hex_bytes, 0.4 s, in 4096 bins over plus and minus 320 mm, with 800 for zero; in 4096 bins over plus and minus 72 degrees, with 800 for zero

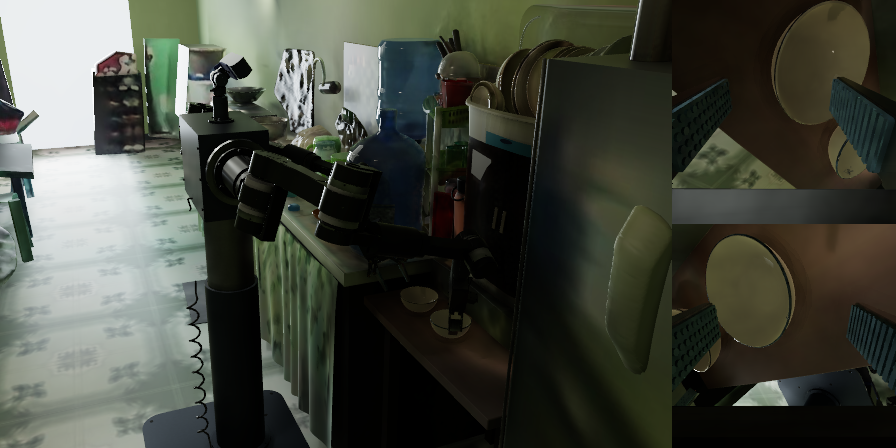R 316 817 1490, 5 86 50, -12 50 -85, 83. L 186 825 1729, 46 87 -15, 86 -48 -17, 66. Camera 908, 0 34 94, 100 0 0

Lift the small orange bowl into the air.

8008008008008008000028018037DB800800800000
